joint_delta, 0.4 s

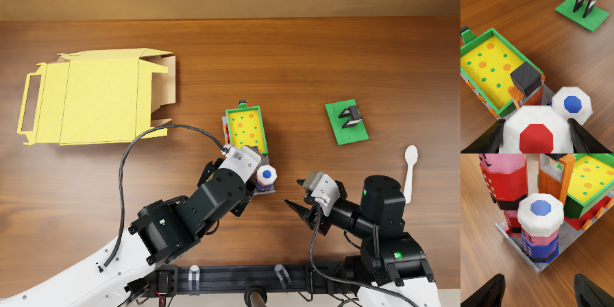R joints 5 31 16 -29 -39 -32, 181 -122 124, 49 68 -54, 81 -58 0, 52. L joints -54 64 40 -16 -13 -11, 222 -4 179, 62 -49 -62, -61 -79 1, 44. Camera 61 29 791, 31 -1 -95, -2 -100 0

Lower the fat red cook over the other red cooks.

R500500500500500500499 L501506484523504501489
